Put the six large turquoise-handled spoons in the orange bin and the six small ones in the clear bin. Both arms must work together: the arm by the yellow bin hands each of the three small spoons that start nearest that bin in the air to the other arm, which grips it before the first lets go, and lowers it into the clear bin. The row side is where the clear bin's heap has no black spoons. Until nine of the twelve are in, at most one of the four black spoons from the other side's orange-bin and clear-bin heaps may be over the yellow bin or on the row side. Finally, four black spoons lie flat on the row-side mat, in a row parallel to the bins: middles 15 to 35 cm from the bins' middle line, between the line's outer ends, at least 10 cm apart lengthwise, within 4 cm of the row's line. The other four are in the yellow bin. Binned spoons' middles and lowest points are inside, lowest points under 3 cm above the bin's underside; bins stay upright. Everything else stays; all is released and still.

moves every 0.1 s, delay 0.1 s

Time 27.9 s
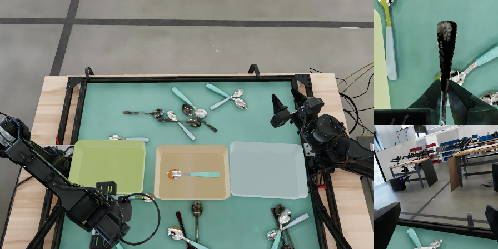C565 R574703373457500590587527542080 L436730285503600501503501400007

L500499565
L494501561501501500493
L489502552
L487502543501502500493
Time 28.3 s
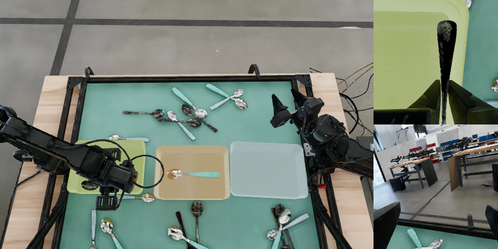C565 R574703373457500590587527542080 L435730309503600501502501400007

L489502531
L492502518
L497501507
hold
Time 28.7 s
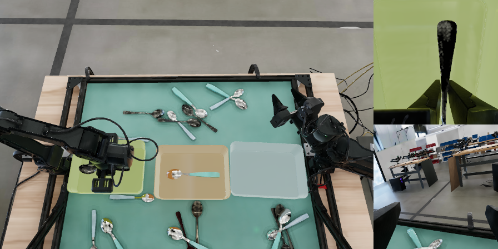C565 R574703373457500590587527542080 L432731318503600501501501400007

hold
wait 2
L501505500
L502519499
L503534499
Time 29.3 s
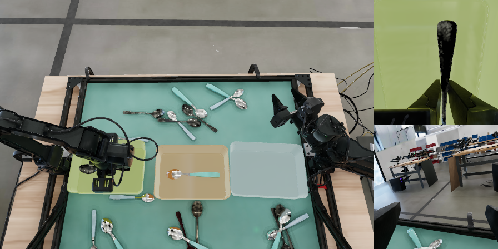C565 R574703373457500590587527542080 L432734318503600501500501400007

L501541500
L499538500
L498526500
L498511500
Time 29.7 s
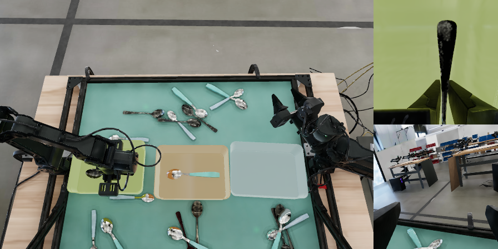C565 R574703373457500590587527542080 L433748318504600501500501400007

L499502500
hold
hold
hold
